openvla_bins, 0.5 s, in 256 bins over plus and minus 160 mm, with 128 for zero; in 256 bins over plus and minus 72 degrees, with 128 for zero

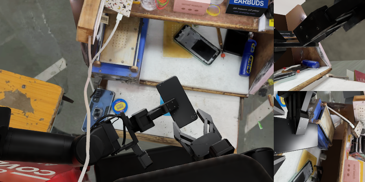R 145 80 691, -42 -73 53, 89 -45 9, 73. L 104 40 703, 89 -46 9, -7 6 100, 8. Camera 864, 0 -23 -97

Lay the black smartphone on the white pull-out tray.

128 128 128 128 128 128 234 127 127 129 112 136 127 0
